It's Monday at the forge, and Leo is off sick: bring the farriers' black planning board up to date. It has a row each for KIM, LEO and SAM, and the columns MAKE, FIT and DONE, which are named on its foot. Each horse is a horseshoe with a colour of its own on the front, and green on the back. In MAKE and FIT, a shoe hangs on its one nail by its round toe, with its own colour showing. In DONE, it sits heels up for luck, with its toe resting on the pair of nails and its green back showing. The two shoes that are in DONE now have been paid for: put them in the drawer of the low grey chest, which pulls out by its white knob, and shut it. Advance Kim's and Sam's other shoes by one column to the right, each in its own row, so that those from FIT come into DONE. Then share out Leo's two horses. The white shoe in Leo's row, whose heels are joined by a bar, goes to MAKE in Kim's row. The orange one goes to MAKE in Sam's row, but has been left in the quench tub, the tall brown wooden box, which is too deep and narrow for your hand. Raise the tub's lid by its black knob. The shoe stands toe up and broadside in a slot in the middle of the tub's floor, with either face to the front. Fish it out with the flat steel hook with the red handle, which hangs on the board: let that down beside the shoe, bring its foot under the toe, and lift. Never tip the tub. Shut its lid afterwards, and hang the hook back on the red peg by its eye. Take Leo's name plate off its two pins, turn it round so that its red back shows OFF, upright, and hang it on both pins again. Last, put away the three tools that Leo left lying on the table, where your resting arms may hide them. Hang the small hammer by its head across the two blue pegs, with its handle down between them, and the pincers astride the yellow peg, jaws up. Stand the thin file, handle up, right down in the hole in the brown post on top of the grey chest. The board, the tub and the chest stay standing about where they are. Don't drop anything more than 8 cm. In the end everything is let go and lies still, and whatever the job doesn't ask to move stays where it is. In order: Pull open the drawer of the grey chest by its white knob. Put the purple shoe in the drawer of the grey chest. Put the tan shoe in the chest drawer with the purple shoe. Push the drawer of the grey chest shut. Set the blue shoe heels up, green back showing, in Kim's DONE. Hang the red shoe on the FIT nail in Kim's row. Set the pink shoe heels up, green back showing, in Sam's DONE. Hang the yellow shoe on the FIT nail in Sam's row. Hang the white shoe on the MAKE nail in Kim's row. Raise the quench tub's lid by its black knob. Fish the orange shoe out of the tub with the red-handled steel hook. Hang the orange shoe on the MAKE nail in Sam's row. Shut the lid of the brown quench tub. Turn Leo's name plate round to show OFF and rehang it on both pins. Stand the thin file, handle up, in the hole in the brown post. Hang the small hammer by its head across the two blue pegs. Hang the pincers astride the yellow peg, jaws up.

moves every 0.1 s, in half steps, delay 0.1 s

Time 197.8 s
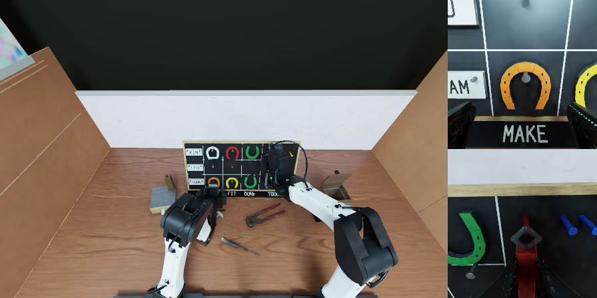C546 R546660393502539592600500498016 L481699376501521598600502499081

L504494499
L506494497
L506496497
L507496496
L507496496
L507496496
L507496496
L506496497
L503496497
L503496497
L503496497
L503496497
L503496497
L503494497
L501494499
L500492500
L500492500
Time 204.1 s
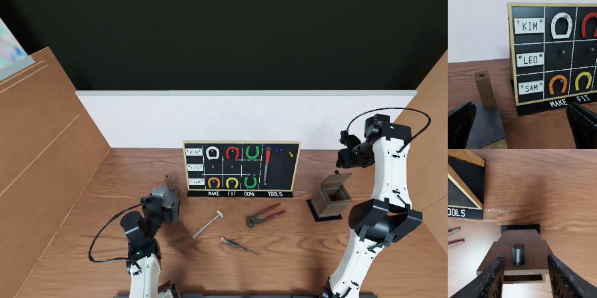C546 R614651370499595532600498508040 L442664346523520595597499476081

R489510494 L500518497
R489510494 L500518497
R489510494494498503500 L500518497
R489510494 L499518496
R489510494 L500518497
R489510494494498503500 L500514497
R489510494 L500512497
R489510494 L500512497
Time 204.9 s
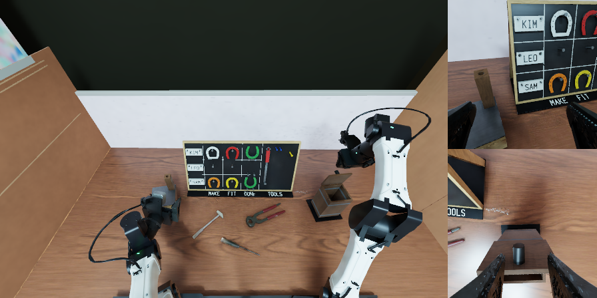C546 R614651370499595532600498508040 L442665346524520595597499476081

R490510496 L500512497
R489510494 L500512497
R489510494 L500512497
R489512494494498503500 L500512497
R489512494494498503500 L500512497
R489512494494498503500 L499510499
R489512494494498503500 L500506500
R489512494494498503500
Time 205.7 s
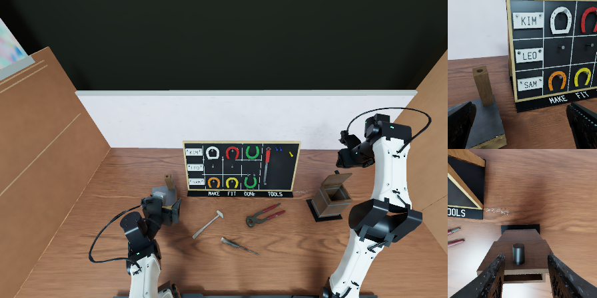C546 R614651370499595532600498508040 L442667346524521595597499475081

R489512494494498503500
R490512496494498503500
R493508496
R497504497
R497504497
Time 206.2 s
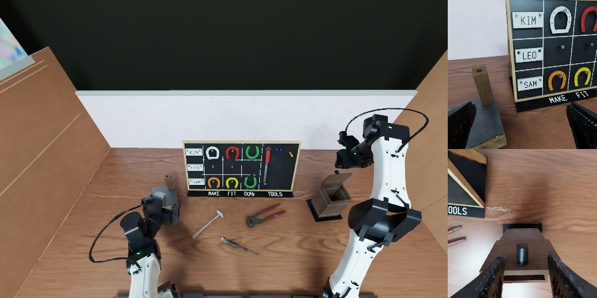C546 R613652370498595531600499509040 L442667346525521595597499475081

R497504497
R499504499
R499504499
R497512500
R497520500
R496522501497500500500
R494512500497500500500
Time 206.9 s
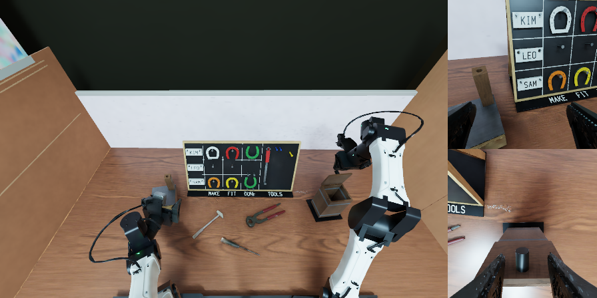C546 R613656370497596528600501509040 L442667346525521595597499475081

R494506500
R499514501500500497500
R499516499497502497500
R499504499
R501496499
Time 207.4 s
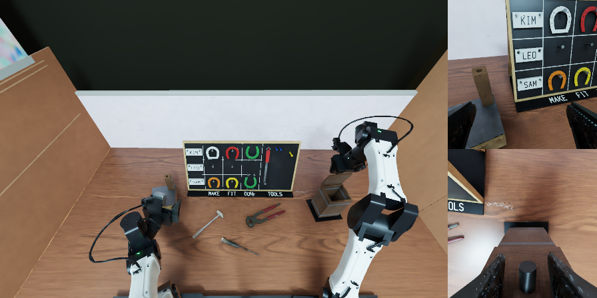C546 R612662371495597525599502510040 L442667346525521595597499475081

R503490494
R504484496503504494500
R504480496503504494500
R504480496503504494500
R504480496504504496500
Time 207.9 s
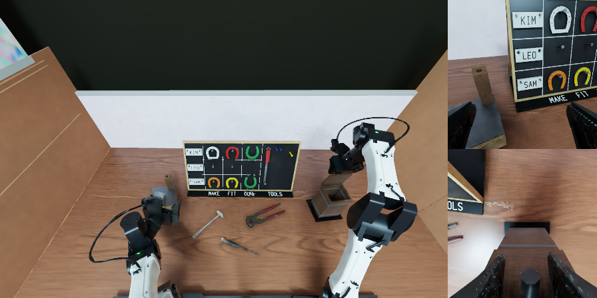C546 R612664371495597524599502511040 L442667346525521595597499475081

R504480496504504496500
R504480496504504496500
R504480496504504496500
R504480496504504496500
R504480496504502496500
R503482497
R501486499
R501490499
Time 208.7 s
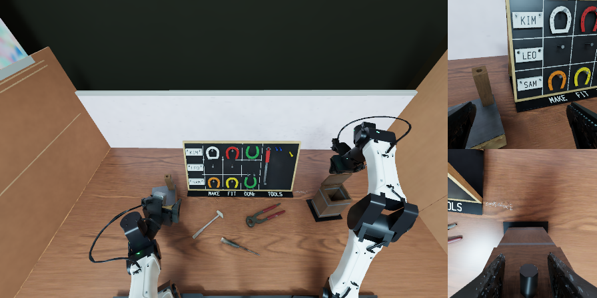C546 R612663370497597524600501510040 L442667346525521595597499475081

R501492499
R501492499
R501492499
R501492499
R501492499
R501492499
R501492499
R501492499
R500496500
R501498501
hold
